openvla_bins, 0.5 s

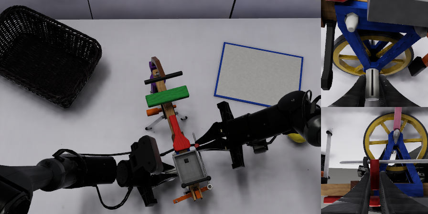R 92 83 858, -78 36 51, 17 91 -38, 9. L 20 150 898, 81 9 58, 26 84 -48, 13. Camera 931, 0 -40 -92

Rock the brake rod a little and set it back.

128 127 128 128 128 128 3 128 129 128 128 128 128 0
